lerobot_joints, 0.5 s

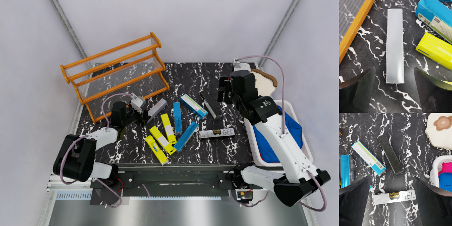R joints 25 65 77 -47 21 15, 302 -219 303, 84 0 -54, -1 -100 -1, 68. L joints -14 79 26 27 24 11, 332 160 82, 70 -59 -40, -64 -77 0, 62. Camera -170 9 941, 51 2 -86, 1 -100 -2
{"right_j1.pos": 25.3, "right_j2.pos": 64.8, "right_j3.pos": 77.2, "right_j4.pos": -47.4, "right_j5.pos": 21.4, "right_j6.pos": 15.1, "right_grip.pos": 81, "left_j1.pos": -13.9, "left_j2.pos": 79.1, "left_j3.pos": 25.6, "left_j4.pos": 27.3, "left_j5.pos": 24.0, "left_j6.pos": 11.2, "left_grip.pos": 74}

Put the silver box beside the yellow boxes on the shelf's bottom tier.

{"right_j1.pos": 25.3, "right_j2.pos": 64.8, "right_j3.pos": 77.2, "right_j4.pos": -47.4, "right_j5.pos": 21.4, "right_j6.pos": 15.1, "right_grip.pos": 80, "left_j1.pos": -14.2, "left_j2.pos": 90.7, "left_j3.pos": 20.2, "left_j4.pos": 46.7, "left_j5.pos": 23.9, "left_j6.pos": 10.6, "left_grip.pos": 75}
